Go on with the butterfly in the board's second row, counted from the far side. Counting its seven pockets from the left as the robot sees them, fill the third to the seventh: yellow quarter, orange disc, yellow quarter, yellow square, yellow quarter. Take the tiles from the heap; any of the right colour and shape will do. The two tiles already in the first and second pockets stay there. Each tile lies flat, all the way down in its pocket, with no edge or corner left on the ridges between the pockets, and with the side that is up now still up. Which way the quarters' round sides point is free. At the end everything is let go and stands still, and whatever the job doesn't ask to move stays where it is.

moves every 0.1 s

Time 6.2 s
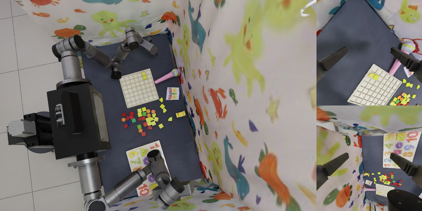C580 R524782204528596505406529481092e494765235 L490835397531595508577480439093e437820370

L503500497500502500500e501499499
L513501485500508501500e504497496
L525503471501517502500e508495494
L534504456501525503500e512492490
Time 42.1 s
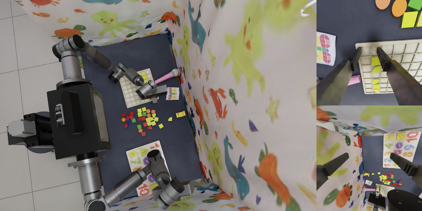C580 R524782204528596505406529481092e494765235 L493854323500600499402500480033e447813359

L526501465498508501500e520478484
L526501464498508500500e520475482
L525500463498508500500e520473481
L524500464499508500500e519471481
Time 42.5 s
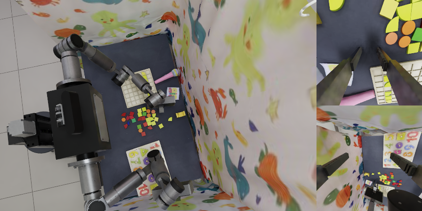C580 R524782204528596505406529481092e494765235 L504855308499600496400498492033e455803352

L523499466499507500500e518470480
L521499469499506500500e515470481
L518499473499505499500e512471482
L516499477499504499500e510474484
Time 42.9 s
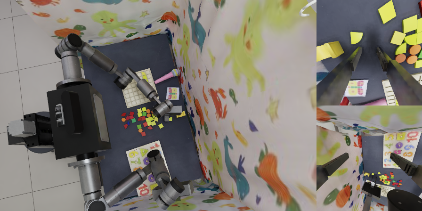C580 R524782204528596505406529481092e494765235 L512856296498600495400498500033e461790344

L514499481500504499500e508475484
L512498485500503499500e506478486
L510498489500502499500e504482489
L507499493e502488493
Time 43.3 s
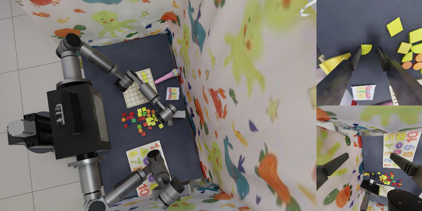C580 R524782204528596505406529481092e494765235 L516856291499600495400499504033e463782339

L504499496e501494497
L502499498e500499500
hold
hold
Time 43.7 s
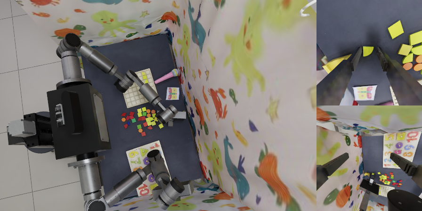C580 R524782204528596505406529481092e494765235 L517855289499600495400500504033e464780337

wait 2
L500502501500501499500
L501503502
L501503501
L501502502
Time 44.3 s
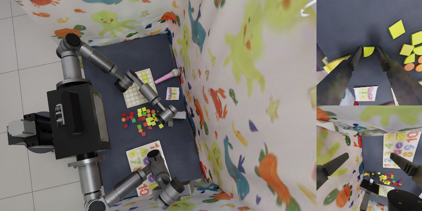C580 R524782204528596505406529481092e494765235 L517856289500600495400501505033e463780338

L500502501500501500500
L500502501
L500502501
L500502500
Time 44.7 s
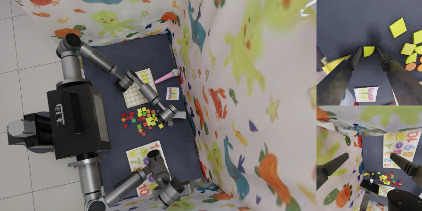C580 R524782204528596505406529481092e494765235 L518857290500600495400501506033e463781338

L500503500
L500502500
L500502500
L500503500
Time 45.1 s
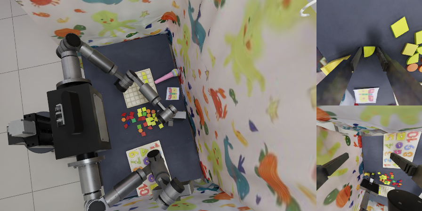C580 R524782204528596505406529481092e494765235 L518857290500600495400501506033e463781338

L500503500
L500502501
L500501500
hold
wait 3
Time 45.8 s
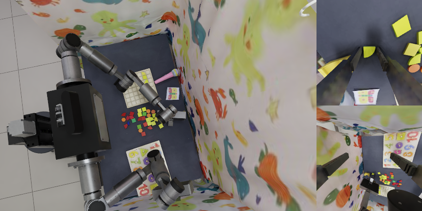C580 R524782204528596505406529481092e494765235 L518858290500600495400501506033e463781338

L500501500500500500467
L500500500500500500467
L500500500500500500477
L500500500500500500477
L500500500500500500477
L500495500
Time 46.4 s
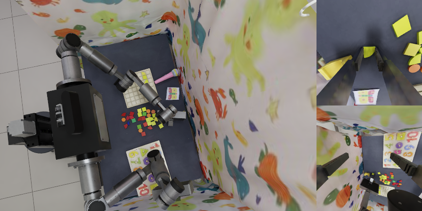C580 R524782204528596505406529481092e494765235 L518858290500600495400501506023e463781338

L500490500
L500488500
L500488500
L500493500
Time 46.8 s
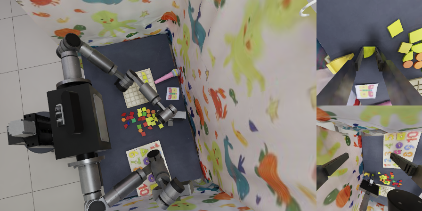C580 R524782204528596505406529481092e494765235 L518854290500600495400501507023e464780338

L500498500
hold
hold
L499500501e500503502
L497500503e499508505
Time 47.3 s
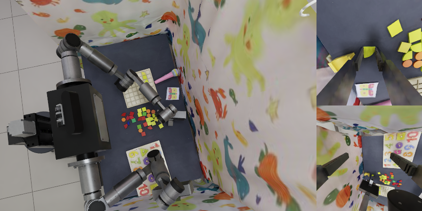C580 R524782204528596505406529481092e494765235 L517853290501600495400501507023e464781339

L493501505499499500490e497515508
L489502509499497501490e495521511
L486503514500496501490e492525513
L483502518500495501490e490529515
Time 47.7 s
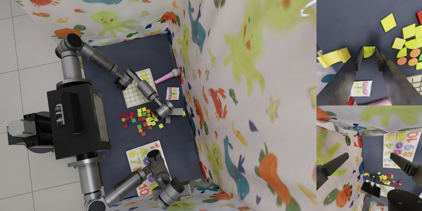C580 R524782204528596505406529481092e494765235 L513853294500600494400500502023e461790343

L480503523500494501490e486532517
L479503527500493501490e483534518
L477502531500492500490e481534518
L475502533500491500490e478533518
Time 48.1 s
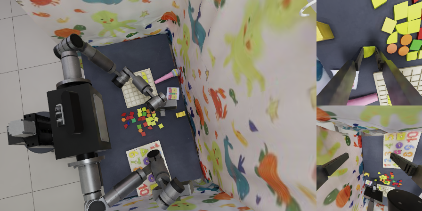C580 R524782204528596505406529481092e494765235 L504853306501600493400500491023e454803350

L473503534501491500490e477530517
L473502533501491500490e478527516
L475501531500491500490e479523514
L478501527500492500490e482518511
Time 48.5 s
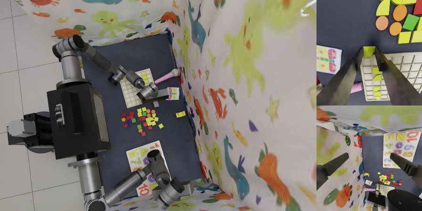C580 R524782204528596505406529481092e494765235 L495854318502600494402501479023e446813356

L483501520501494500490e486513508
L490501512501497501490e492507504
L496501505e497503502
L498500501
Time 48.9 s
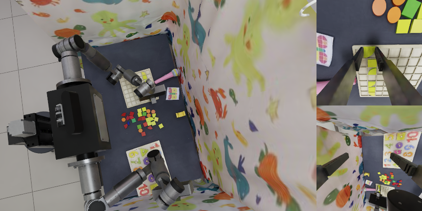C580 R524782204528596505406529481092e494765235 L490854323501600495403500474023e443816358

hold
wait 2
L498501502
L497501502
L497501503
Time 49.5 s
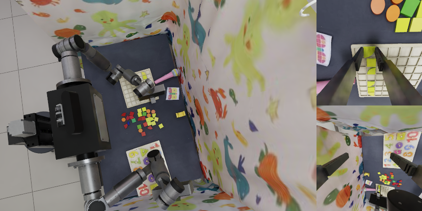C580 R524782204528596505406529481092e494765235 L489854324501600495403500474023e442817359

L497501502500500499490
L498501502
L498501502
L498501501
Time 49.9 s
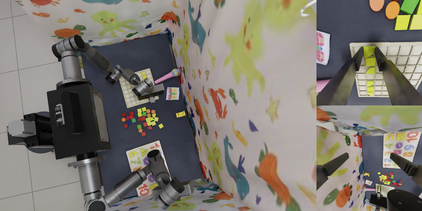C580 R524782204528596505406529481092e494765235 L489854324502600495403501474023e441817359

L497501501
L498501502
L499501502
L500501500
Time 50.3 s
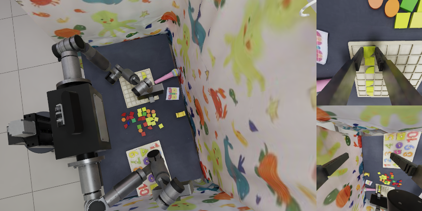C580 R524782204528596505406529481092e494765235 L488855325502600495403501474023e441818360

hold
L501502499
L501502499
L501502500
L501502500
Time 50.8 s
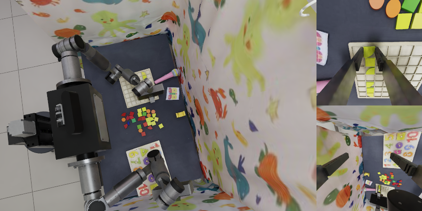C580 R524782204528596505406529481092e494765235 L488855325502600495404501474023e441818360

L501502499
hold
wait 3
L499500500
L499501501
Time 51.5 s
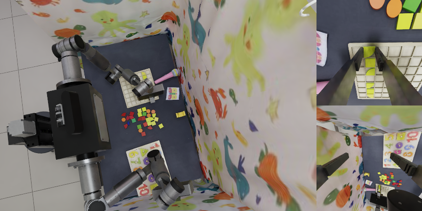C580 R524782204528596505406529481092e494765235 L488856324502600495404501474023e441818360

L498502501
hold
L499502500
L499502501
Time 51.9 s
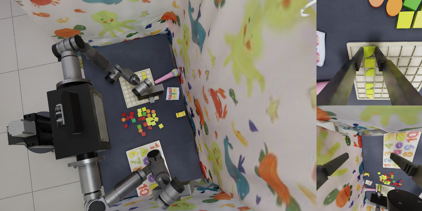C580 R524782204528596505406529481092e494765235 L488857325502600495404501474023e440819360

hold
hold
hold
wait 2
L500500500500501500514
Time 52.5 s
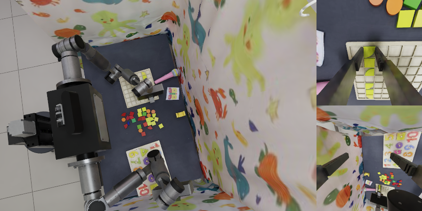C580 R524782204528596505406529481092e494765235 L488857325502600495404501474023e440819360

L500500500499501500509
L500499500499500500505
L500498500
L500492500
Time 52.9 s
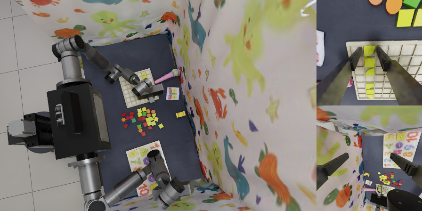C580 R524782204528596505406529481092e494765235 L488857325502600495403501474033e440819361

L500487500
L501490499
L500496499
hold
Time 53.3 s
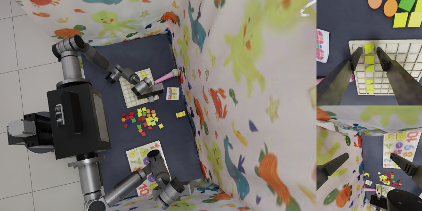C580 R524782204528596505406529481092e494765235 L488854325502600495403501474033e441818360

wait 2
L501500498500502500500e501499499
L503501493501509500500e502498494
L505502486501517500500e504495488
L506502479501523500500e506493484
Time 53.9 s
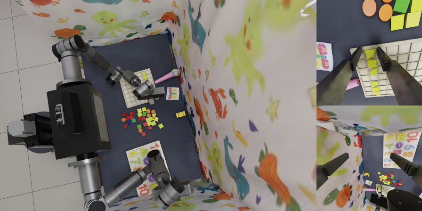C580 R524782204528596505406529481092e494765235 L489854322501600495401500488033e442817357

L507501476502527500500e507491482
L507500475502528499500e507490480
L506500476502527499500e506490481
L505500478502525500500e506490483
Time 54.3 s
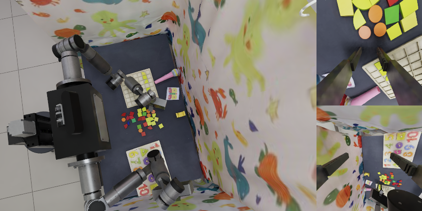C580 R524782204528596505406529481092e494765235 L491855311500600499406500533033e445812349

L504499483502519500500e505491486
L503499490501511500500e503495492
L501500496500505500500e501498497
hold
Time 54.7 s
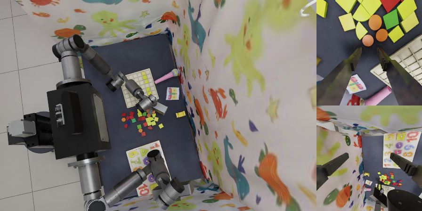C580 R524782204528596505406529481092e494765235 L492854308500600500412500547033e446810345

hold
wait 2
L500503500
L500505499
L500506499
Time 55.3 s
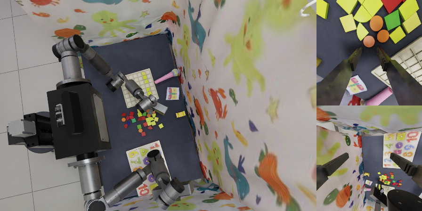C580 R524782204528596505406529481092e494765235 L493855307500600500412501547032e446810345

L500504500
L500503500
L500504499
L500505499
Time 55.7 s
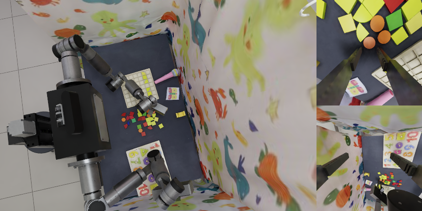C580 R524782204528596505406529481092e494765235 L493857306500600500412501547032e445811346

L500504500
L500503500
L500502499
L499501498
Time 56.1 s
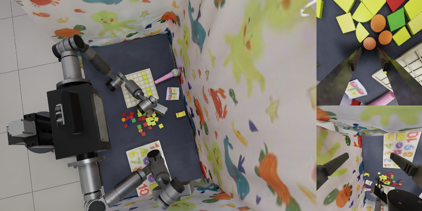C580 R524782204528596505406529481092e494765235 L493858306500600500412500547032e445811346

L499500498
L499500498
L499500498
L499500498
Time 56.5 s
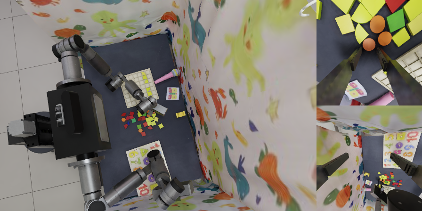C580 R524782204528596505406529481092e494765235 L492858306500600500412500547032e445811345

L499500497
L499500498
L499500498
L499500498
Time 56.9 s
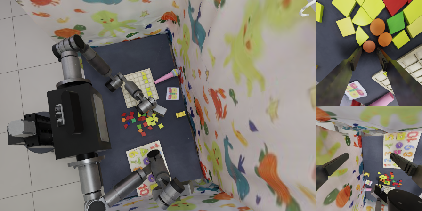C580 R524782204528596505406529481092e494765235 L492858305500600500412500547032e445811345

L499500497
L498500498
hold
hold
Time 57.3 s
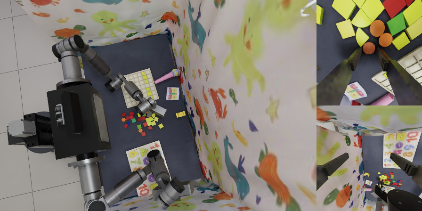C580 R524782204528596505406529481092e494765235 L491858304500600500412500547032e444811344

hold
hold
L500500500500499500468
L500500500500499500468
L500500500500500500477
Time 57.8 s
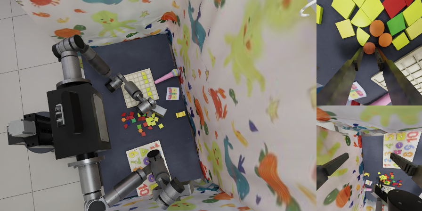C580 R524782204528596505406529481092e494765235 L491858305500600500412500547024e444811344

L500500500500500500477
L500500500500500500477
L500494500
L500488500
L501486500
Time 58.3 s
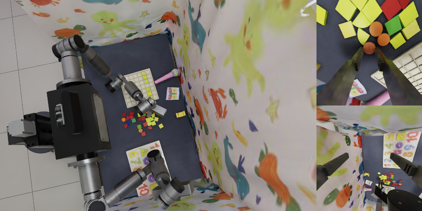C580 R524782204528596505406529481092e494765235 L491856305500600500412500547024e445810344

L501488500
L500487500
L500486500
L500486499
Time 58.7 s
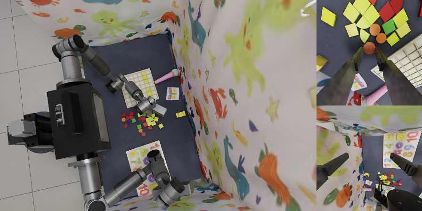C580 R524782204528596505406529481092e494765235 L491850304500600500412500547024e447808342

L500488500
L500493500
L500498500
hold
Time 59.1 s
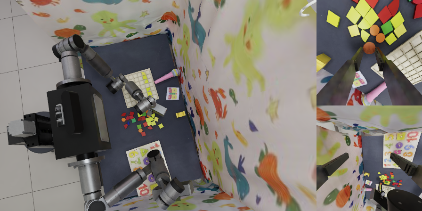C580 R524782204528596505406529481092e494765235 L491848304500600500412500547024e447808342

hold
L500501503500498500490e500501503
L499505512500493500490e499505511
L498509524499487501490e498510522
L496512535499482501490e497514532
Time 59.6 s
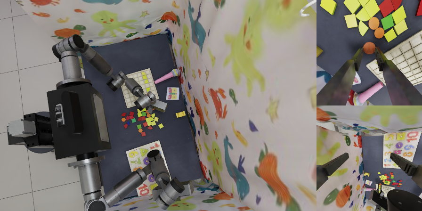C580 R524782204528596505406529481092e494765235 L491849311500600499406500533024e447810348

L495513543500478501490e495515540
L493512549500476501490e493514544
L491509551500476501490e491512547
L489506550501477500490e490509546
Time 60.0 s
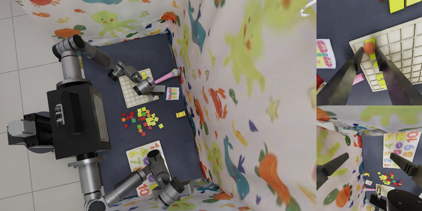C580 R524782204528596505406529481092e494765235 L488853328499600498400499503024e445815364

L488504547502479500490e490506543
L488502540501482500490e490504538
L491500530501486499490e492502529
L494500518501492500490e495501517
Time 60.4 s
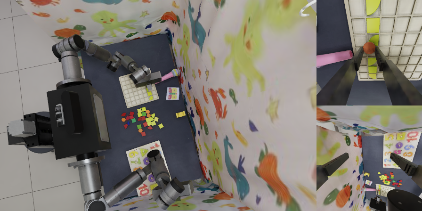C580 R524782204528596505406529481092e494765235 L484854346500600500403500474024e441817380

L498500507e498500506
hold
hold
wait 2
L498501501
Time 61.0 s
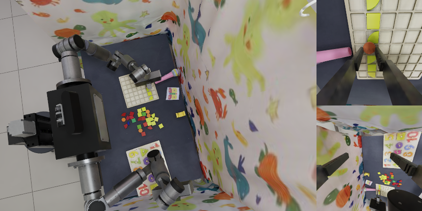C580 R524782204528596505406529481092e494765235 L483854346500600500404500473024e440817381

L497501502
L497501502
L498501502
L498501502
